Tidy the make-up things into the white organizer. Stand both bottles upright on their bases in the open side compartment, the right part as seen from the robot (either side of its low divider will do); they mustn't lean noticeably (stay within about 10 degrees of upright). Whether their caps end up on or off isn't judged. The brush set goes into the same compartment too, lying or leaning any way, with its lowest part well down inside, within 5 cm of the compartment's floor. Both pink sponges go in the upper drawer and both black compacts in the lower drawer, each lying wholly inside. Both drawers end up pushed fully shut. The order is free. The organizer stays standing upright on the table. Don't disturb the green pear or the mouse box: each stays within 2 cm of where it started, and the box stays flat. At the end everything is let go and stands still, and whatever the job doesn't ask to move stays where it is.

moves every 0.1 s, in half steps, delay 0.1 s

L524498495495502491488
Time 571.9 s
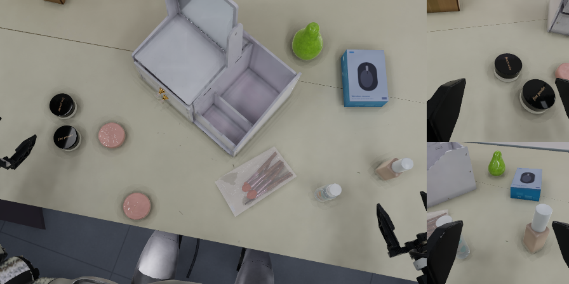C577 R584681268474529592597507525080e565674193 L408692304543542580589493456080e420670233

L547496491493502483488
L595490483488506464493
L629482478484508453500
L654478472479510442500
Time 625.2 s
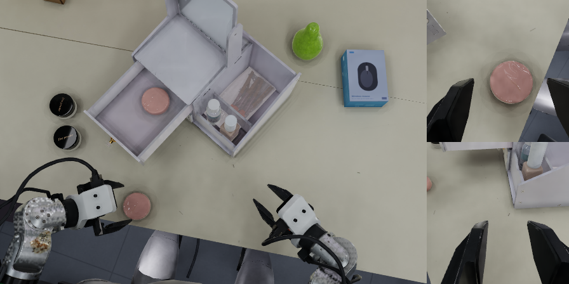C577 R524693272438543566573501568035e545692204 L460703267567572519527501404065e421669214

L501502496
hold
hold
hold
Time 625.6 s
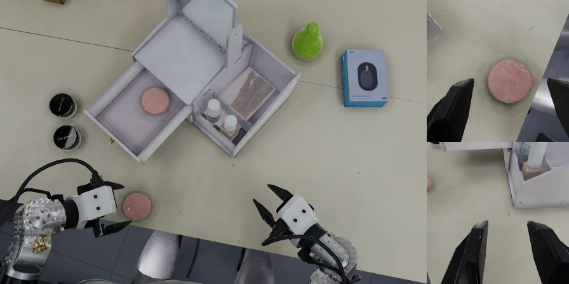C577 R524693272438543566573501568035e545692204 L460703267567572518527500404065e421669214

hold
L508516500499516498509
L515532500498530499509
L515552500498534501506
L515564496496528501500
L511560495498518501500
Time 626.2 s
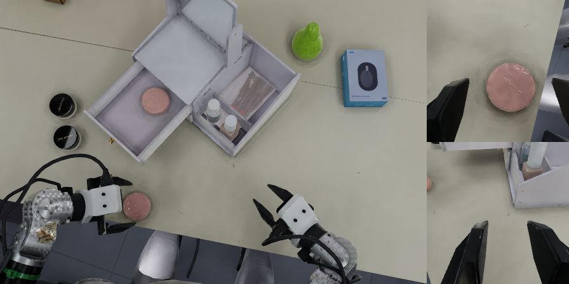C577 R524693272438543566573501568035e545692204 L463709267570571508512500401074e420670219

L507550496499508502500
L503530497
L502514499
hold
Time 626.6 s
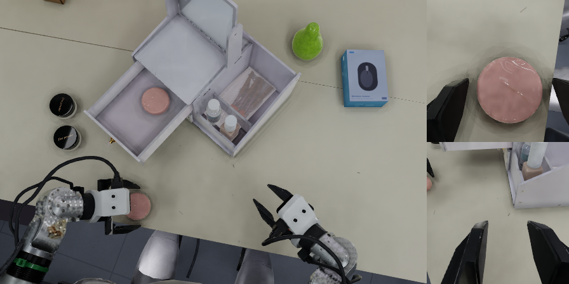C577 R524693272438543566573501568035e545692204 L464716266569572504506499400074e421673221

hold
hold
hold
hold
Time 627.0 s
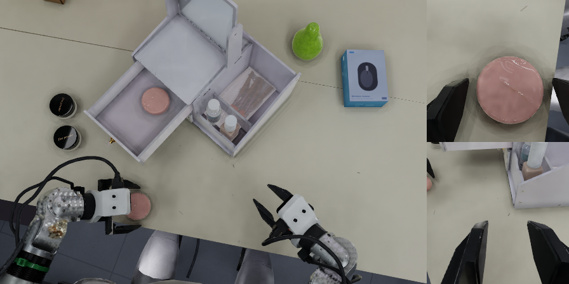C577 R524693272438543566573501568035e545692204 L464717267569572504506499400074e422673221

hold
L500498500500500500468
L500500500500500500468
L500500500500500500480
hold
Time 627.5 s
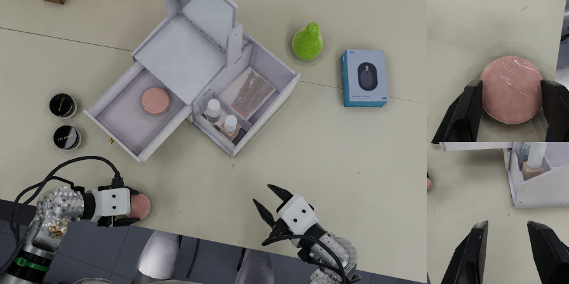C577 R524693272438543566573501568035e545692204 L464717267569572504506499400046e421673221

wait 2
L500500500500500500507
hold
L500466500
L500434500
L501392504499490498500
L503370510501478496500
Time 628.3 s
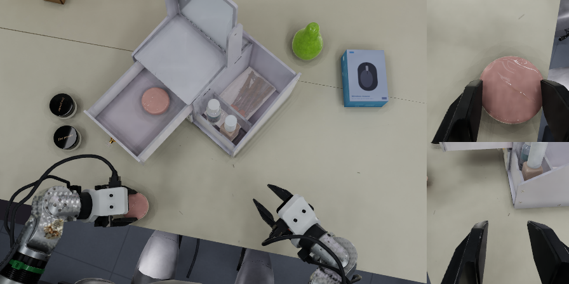C577 R524693272438543566573501568035e545692204 L464710267569573504507499400046e420670221

L501362525503462495500
L498368538502452493500
L493404583502442493500
L485438621500436494500
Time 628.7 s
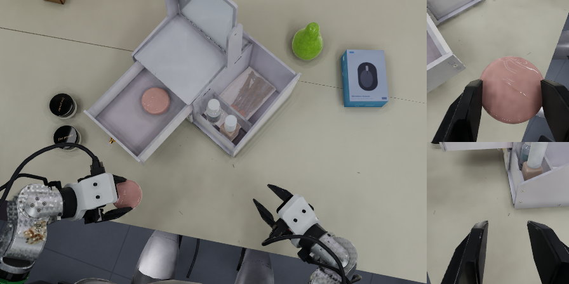C577 R524693272438543566573501568035e545692204 L464688273568570521528502404046e418665224

L480476639496438493500
L474502634490440493500
L477520617487448498500
L478528604486456502500
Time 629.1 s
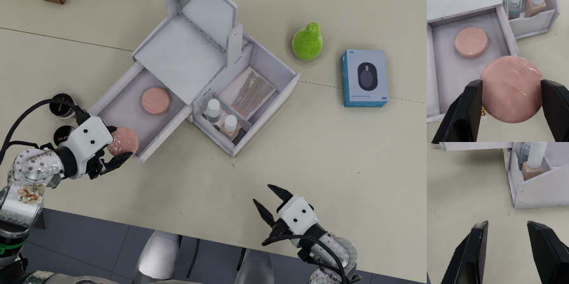C577 R524693272438543566573501568035e545692204 L463680297560566545558503418046e419662240

L482550561479470512500
L484562532474482520500
L488570508472492525500
L488570501474496524500
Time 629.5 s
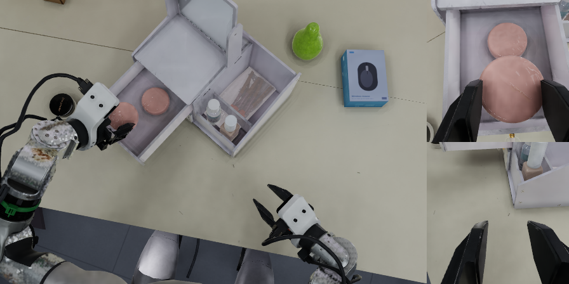C577 R524693272438543566573501568035e545692204 L461687307548574546570499428046e423660250

L485562500482496518500
L488550501493496510500
L493526504
L496504507e498494499
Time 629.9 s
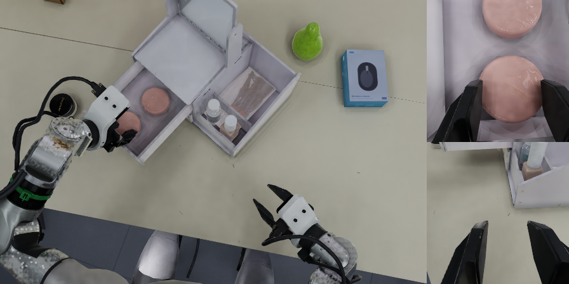C577 R524693272438543566573501568035e545692204 L460698306541583538571498429046e424661253

L494494508e498490499
L497492505
L498494507
L498494507
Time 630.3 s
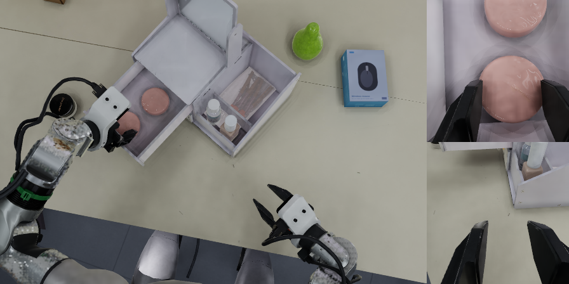C577 R524693272438543566573501568035e545692204 L460698307540583539571499429046e424660253

L497494505
L499494504
L499496502
L499496502
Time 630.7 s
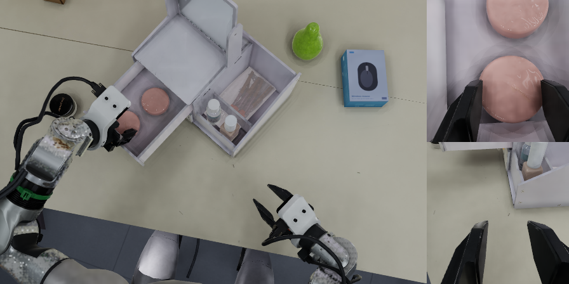C577 R524693272438543566573501568035e545692204 L460698307540583539571499430046e424660253

hold
hold
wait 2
L500500500500500500520
L500500500500500500520
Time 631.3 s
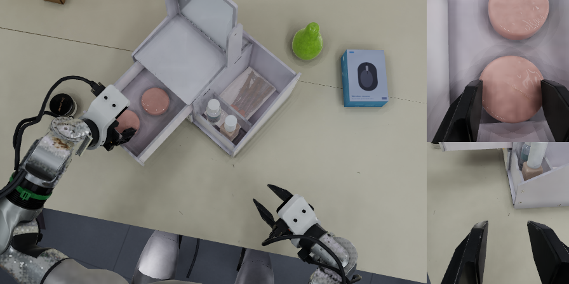C577 R524693272438543566573501568035e545692204 L460698307540583540571499430050e424660253

L500500500500500500512
hold
hold
hold
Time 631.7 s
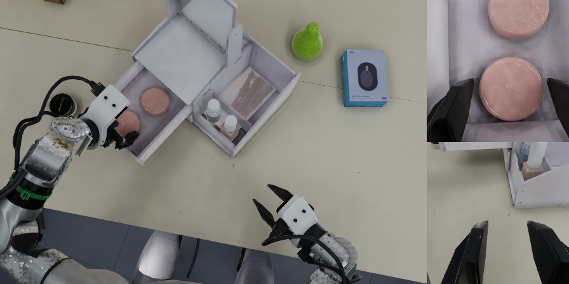C577 R524693272438543566573501568035e545692204 L460698307540583540571499430065e424660253

hold
L500472500505500494500
L501444502509500489500
L501430498521500479500
L502436491529498471500
L487448477530492475500
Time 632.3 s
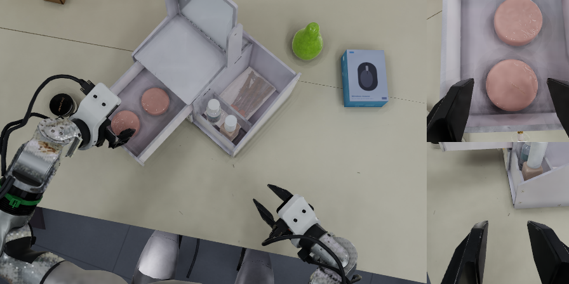C577 R524693272438543566573501568035e545692204 L458692306544578544573498431065e422659249

L472452468529486479500
L451472445525476486500
L433478434524470491500
L447512455522466496500
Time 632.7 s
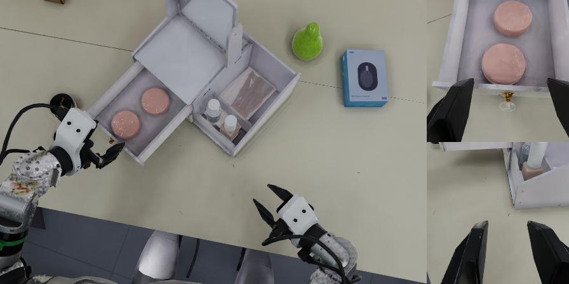C577 R524693272438543566573501568035e545692204 L452688298548566558579496439065e419666234

L472540483520468498500
L511540516514480498500
L531530529506492500500
L553514545504500501500
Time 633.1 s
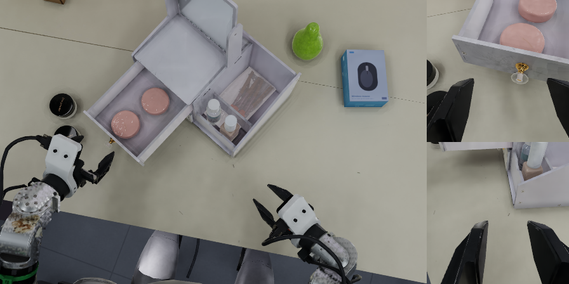C577 R524693272438543566573501568035e545692204 L448692296539556573589499454065e423676224

L558520548499502498500
L566520556499502496500
L569520559499502496500
L572520561501502498500
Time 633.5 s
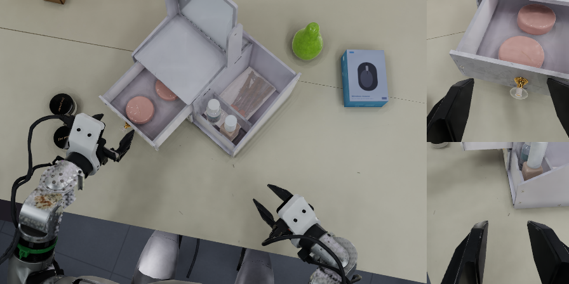C577 R524693272438543566573501568035e545692204 L458692307539552576589500454065e427680236

L572522561502502499500
L562522551502502499500
L554516543502502499500
L542516530
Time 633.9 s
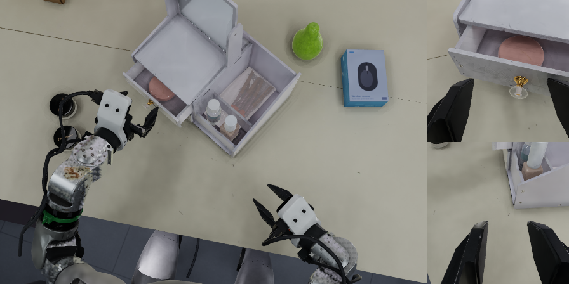C577 R524693272438543566573501568035e545692204 L468693318540549578589499455065e434683247

L536510523502504499500
L524508510
L518504503
L514500498
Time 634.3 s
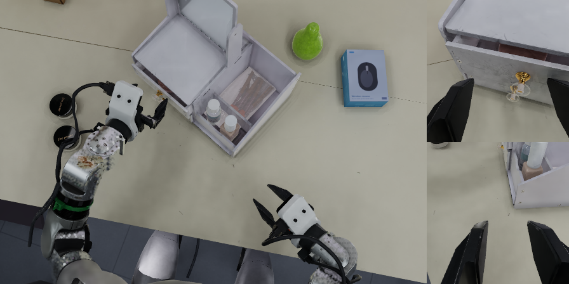C577 R524693272438543566573501568035e545692204 L472695322540549578589500455065e437683250

L514498498
L514498498
L514498498
L512498497
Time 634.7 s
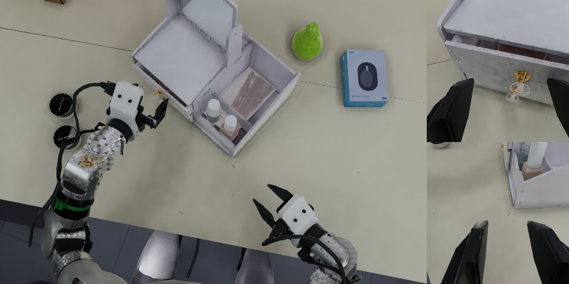C577 R524693272438543566573501568035e545692204 L472695322540549578589500455065e437683250

L508496498
L506496498
hold
hold
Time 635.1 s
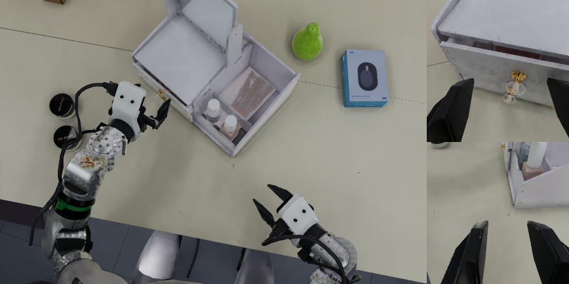C577 R524693272438543566573501568035e545692204 L473695322541548578589500454065e437683251

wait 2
L506500507
L510500512
L507502510
L500504506
L499504502
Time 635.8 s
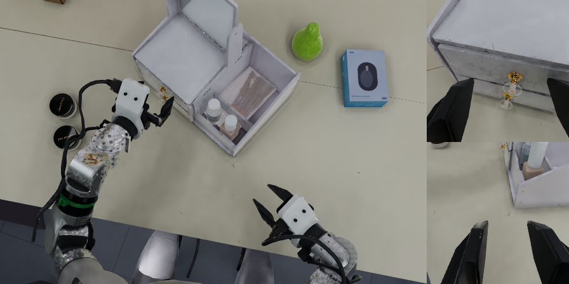C577 R524693272438543566573501568035e545692204 L475694323542548577588500453065e438683252

L498504501
L498504501
L498504501
L498504501
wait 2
